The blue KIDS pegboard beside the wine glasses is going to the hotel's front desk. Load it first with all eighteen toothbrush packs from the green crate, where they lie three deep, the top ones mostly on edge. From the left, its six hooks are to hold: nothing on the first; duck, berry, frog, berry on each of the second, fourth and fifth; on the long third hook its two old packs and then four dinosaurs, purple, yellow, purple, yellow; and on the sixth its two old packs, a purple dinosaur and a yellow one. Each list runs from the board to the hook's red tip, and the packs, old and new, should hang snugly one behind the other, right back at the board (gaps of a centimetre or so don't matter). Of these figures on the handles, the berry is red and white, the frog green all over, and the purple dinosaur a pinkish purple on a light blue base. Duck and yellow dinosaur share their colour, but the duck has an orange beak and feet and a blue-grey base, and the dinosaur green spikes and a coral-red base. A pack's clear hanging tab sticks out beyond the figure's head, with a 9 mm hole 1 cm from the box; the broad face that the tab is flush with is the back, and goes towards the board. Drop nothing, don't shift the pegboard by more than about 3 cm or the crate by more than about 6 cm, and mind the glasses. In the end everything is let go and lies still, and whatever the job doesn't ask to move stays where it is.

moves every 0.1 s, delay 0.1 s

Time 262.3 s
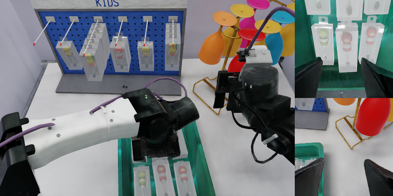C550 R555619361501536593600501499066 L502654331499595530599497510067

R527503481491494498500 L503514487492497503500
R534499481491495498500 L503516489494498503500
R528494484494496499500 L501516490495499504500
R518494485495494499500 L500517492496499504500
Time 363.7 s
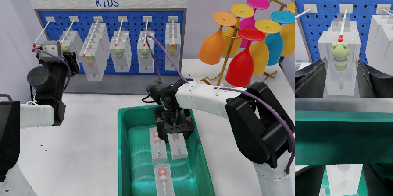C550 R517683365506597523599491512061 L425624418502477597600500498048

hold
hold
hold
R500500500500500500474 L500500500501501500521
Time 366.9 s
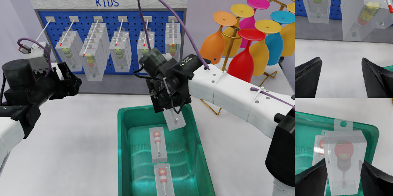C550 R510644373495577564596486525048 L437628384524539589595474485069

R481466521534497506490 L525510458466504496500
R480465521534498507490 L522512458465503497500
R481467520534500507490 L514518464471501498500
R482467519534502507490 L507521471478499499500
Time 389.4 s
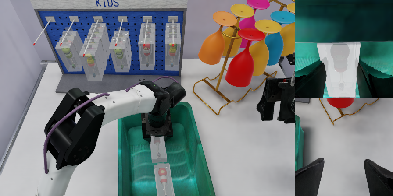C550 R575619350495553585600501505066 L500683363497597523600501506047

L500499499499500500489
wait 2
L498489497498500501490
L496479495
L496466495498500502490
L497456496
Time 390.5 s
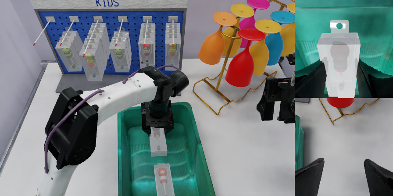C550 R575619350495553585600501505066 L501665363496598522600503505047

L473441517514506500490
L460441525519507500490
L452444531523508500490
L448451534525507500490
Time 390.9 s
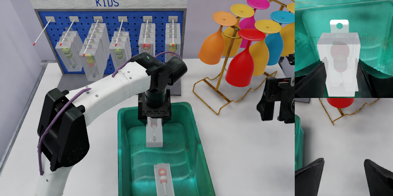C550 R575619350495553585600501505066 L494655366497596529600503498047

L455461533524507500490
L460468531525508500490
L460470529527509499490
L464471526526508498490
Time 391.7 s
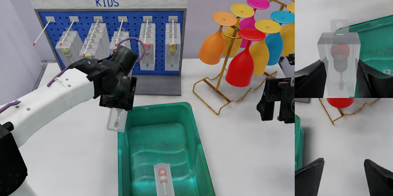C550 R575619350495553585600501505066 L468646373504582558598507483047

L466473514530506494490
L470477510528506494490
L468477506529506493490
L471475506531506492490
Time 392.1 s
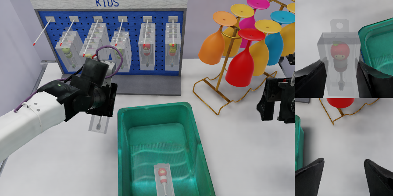C550 R575619350495553585600501505066 L456645373508570571598509480047

L474478505529506492490
L471478502530505492490
L471475503533505491490
L478477504529505492490
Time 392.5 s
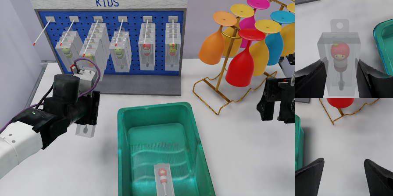C550 R575619350495553585600501505066 L445647370514556582597507479047

L476473506531504492490
L478468511534504492490
L474466517537502492490
L472462522539500492490
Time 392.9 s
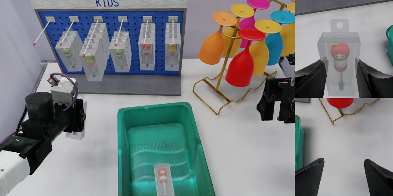C550 R575619350495553585600501505066 L434648369515539591598504482047

L480449534540500493490
L485442541541500494490
L491443536536500495490
L492442535534499495490
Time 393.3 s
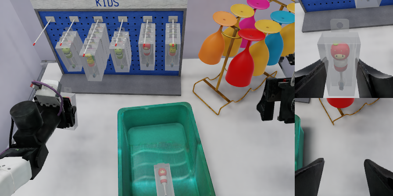C550 R575619350495553585600501505066 L428643381514515598599503485047

L491439534533497495490
L489438537533496495490
L489437539531495495490
L490434528529495496490
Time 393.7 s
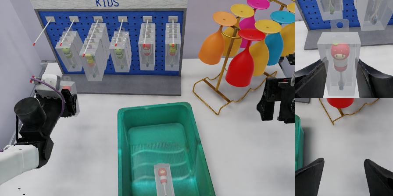C550 R575619350495553585600501505066 L427641392513502599599502487047

L490434524528495496490
L491440519525495496490
L492447521522496496490
L493455514519496497490
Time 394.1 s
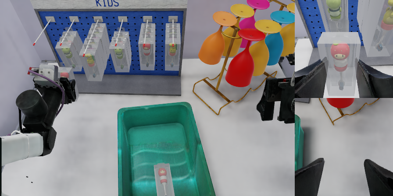C550 R575619350495553585600501505066 L426634398510492599600502490047

L494458511517497497490
L495460509516498497490
L496462510514498497490
L497464509514499497490
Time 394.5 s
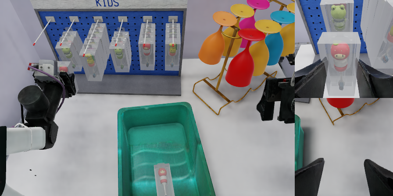C550 R575619350495553585600501505066 L425632402508488599600502492048

L497465508513499497490
L498467508513499497490
L498467509513499497490
L498467506513499497490
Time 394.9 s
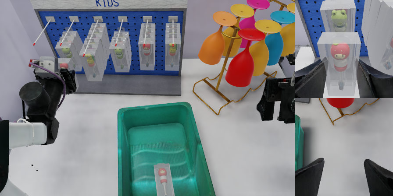C550 R575619350495553585600501505066 L425632406508487599600502493048

L498466503513499497490
L499466500513499497490
L499465499513499498490
L499466499513499498490
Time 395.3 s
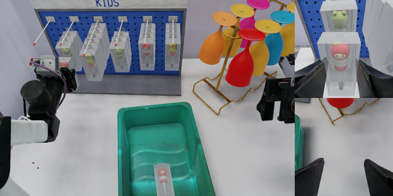C550 R575619350495553585600501505066 L425632406507487599600501493048

L499466499512500498490
L500468499512500498490
L500474498510500498490
L500481497507500499490
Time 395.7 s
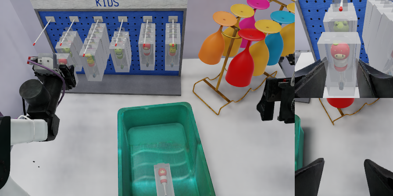C550 R575619350495553585600501505066 L425627407507480598600500493048

L500487497504500499490
L500493498
L500495498
L500496499
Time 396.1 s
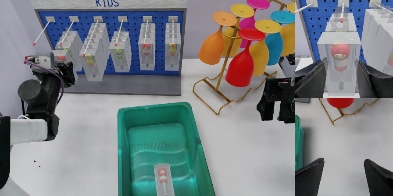C550 R575619350495553585600501505066 L424624406506477597600499493048

hold
hold
L500503500
L500503500
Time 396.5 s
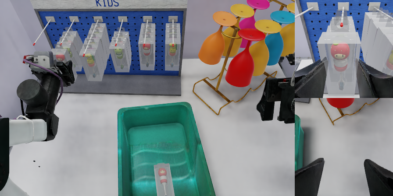C550 R575619350495553585600501505066 L424623406506476597600499493048

L500503500
L500503500
L500503500
L500503501
L500504501
L501504503
L501504506
L502504507
L502505506
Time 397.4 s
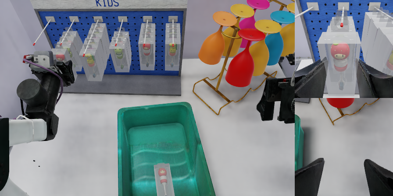C550 R575619350495553585600501505066 L424622407506475597600499493048

L502508505
L501511504
L500511504
L501511504
L501511504
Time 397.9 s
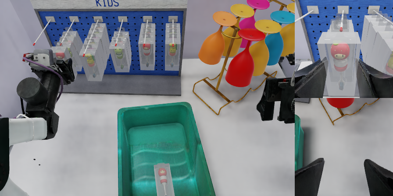C550 R575619350495553585600501505066 L425622407506475597600499493048

L501508503
L500503502
hold
L500497500
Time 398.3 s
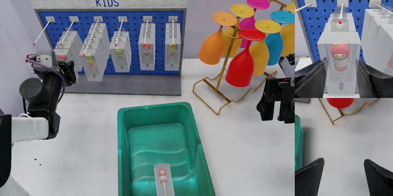C550 R575619350495553585600501505066 L425625408506477597600499493048

L500497499
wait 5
L500498501
L500498503
L500498503
L500498503
L500500502
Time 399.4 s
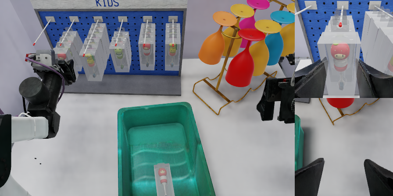C550 R575619350495553585600501505066 L425624408506476597600499493048

L500502502
L500502502
L500502502
L500502502
L500502502
hold
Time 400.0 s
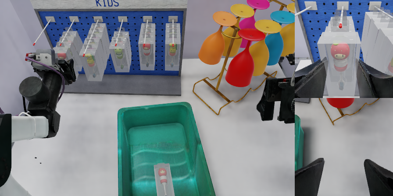C550 R575619350495553585600501505066 L425624409506477597600499493048

hold
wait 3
L500500504
L500500508
L500501515
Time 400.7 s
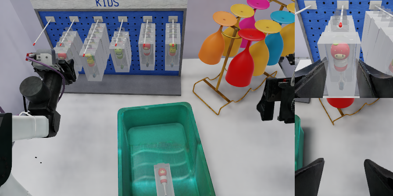C550 R575619350495553585600501505066 L425624410506477597600499493048

L500502519
L501502522
L501502521
L501501515
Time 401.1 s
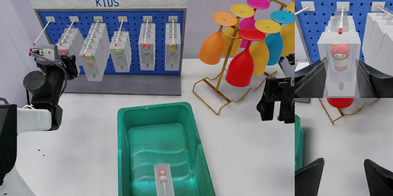C550 R575619350495553585600501505066 L425624417506476597600499493048

L500501512
L500502511
L500503511
L500503511
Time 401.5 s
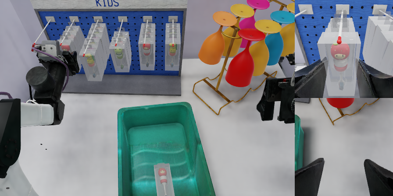C550 R575619350495553585600501505066 L426624420506475597600499493048

L500503510
L500502510
L500502509
L500502506
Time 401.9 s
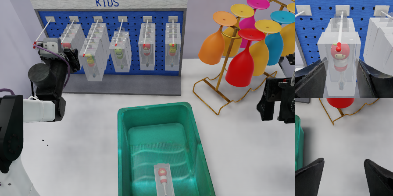C550 R575619350495553585600501505066 L426624423506476597600499493048

L500502504
L500502502
L500502501
L500502501
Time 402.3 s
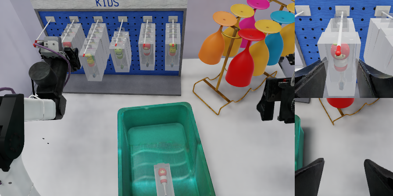C550 R575619350495553585600501505066 L426624424506476597600499493048

hold
hold
hold
hold
hold
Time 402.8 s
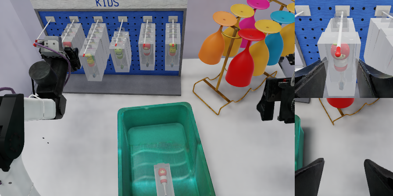C550 R575619350495553585600501505066 L426624424506476597600499493048

hold
hold
L500501500500500500522
L500501500500500500522
L500501500500500500519
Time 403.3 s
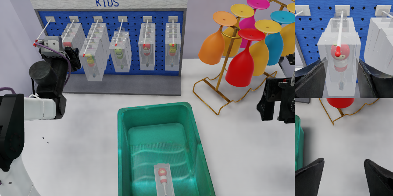C550 R575619350495553585600501505066 L426624424506476597600499493067

hold
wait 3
L499501487
L499502474
L498503461
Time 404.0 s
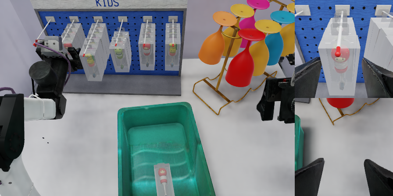C550 R575619350495553585600501505066 L426627422506479598600499493069

L498498451
L496486449505500500500
L495482450506499500500
L492486450502499497500
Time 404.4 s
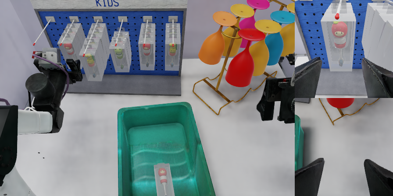C550 R575619350495553585600501505066 L426627409506480598600499493069

L490492450497498494500
L492500451490497490500
L495512452483497487500
L507529458476498486500
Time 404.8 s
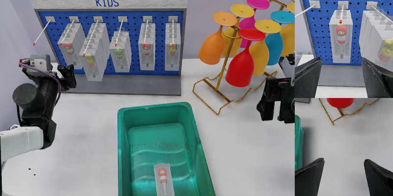C550 R575619350495553585600501505066 L425620396504479598600495495069

L518545464471498487500
L522553472471499489500
L528558474470499492500
L526556473471498494500
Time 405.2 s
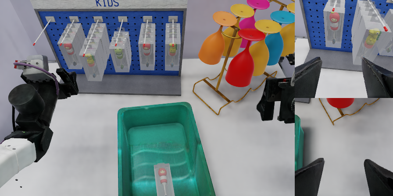C550 R575619350495553585600501505066 L432624388504498600599487495069

L529549471473498495500
L530540471475497496500
L529533472477496497500
L529526473479496497500
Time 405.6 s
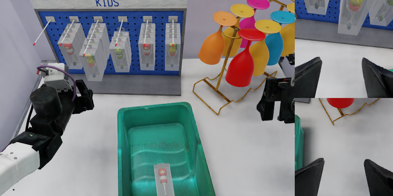C550 R575619350495553585600501505066 L444637379507523597599485496069

L516517480485495497500
L515516479485494498500
L517517478484494498500
L526517475482496499500
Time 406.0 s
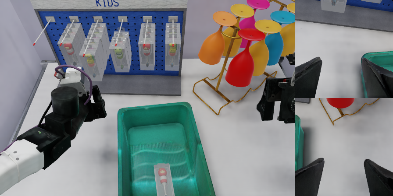C550 R575619350495553585600501505066 L452641373507536593599485499069

L531519472480497499500
L528523470478495500500
L525523469477494501500
L524522468477494502500
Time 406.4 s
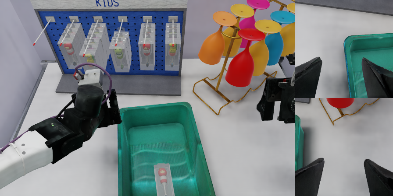C550 R575619350495553585600501505066 L465644366510552585599485497069

L523520467477494502500
L521519467478494503500
L521518465478494503500
L521517464478494504500
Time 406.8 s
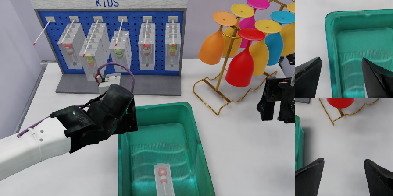C550 R575619350495553585600501505066 L478647356509569572599488500069

L520516464479494504500
L520515463478494504500
L521515461477494504500
L520514461477495504500
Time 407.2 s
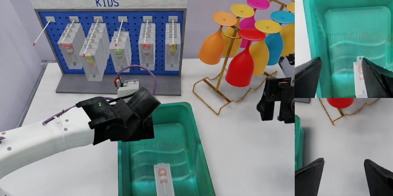C550 R575619350495553585600501505066 L487649349506579561600491502069

L521513459476495504500
L519512457476495505500
L518510458477495505500
L518513458476496506500
